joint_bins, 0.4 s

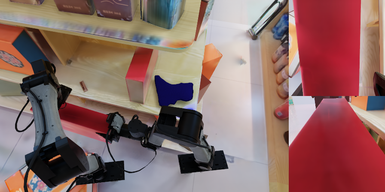R joints 66 116 34 78 -3 0, 186 202 355, 37 93 -7, 93 -37 -2, 79. L joints 20 81 77 -72 -15 -46, 252 369 443, 12 32 -94, 93 -37 -1, 98. Camera -89 25 1103, 47 -3 -88, -10 -100 -2

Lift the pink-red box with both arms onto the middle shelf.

128 127 128 128 127 128 102 112 111 99 154 101 115 254
